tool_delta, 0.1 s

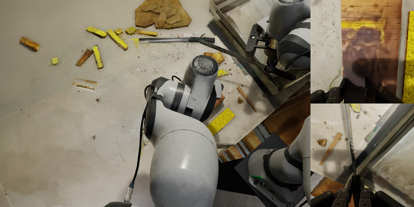R 443 806 403, 27 96 -11, 37 0 93, 17. L 126 885 275, 0 100 0, 66 0 -75, 36. Camera 943, 0 95 31, 100 0 0

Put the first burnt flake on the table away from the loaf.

R500500500500500500483 L503499479500500500499
